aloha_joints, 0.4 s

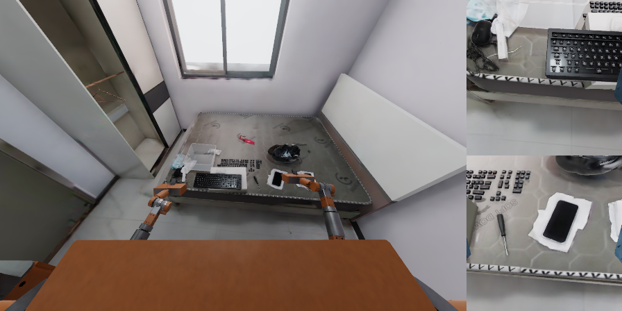R joints 109 -78 -85 -78 16 52 -7, 588 -395 388, 72 0 -69, -2 -100 -2, 88. L joints -82 -88 104 -100 13 45 -20, 536 372 359, 74 -2 -67, 0 -100 2, 88. Torso joints 294. Base. Camera 59 -2 1148, 69 0 -73, 0 -100 0
[-1.430, -1.539, 1.813, -1.742, 0.235, 0.786, -0.343, 1.00, 1.900, -1.367, -1.492, -1.360, 0.277, 0.906, -0.126, 1.00, 0.294, 0.000, 0.000, 0.000]

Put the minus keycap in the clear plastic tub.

[-1.431, -1.539, 1.813, -1.742, 0.236, 0.786, -0.343, 1.00, 1.900, -1.367, -1.492, -1.360, 0.277, 0.906, -0.126, 1.00, 0.294, 0.019, -0.003, -0.004]
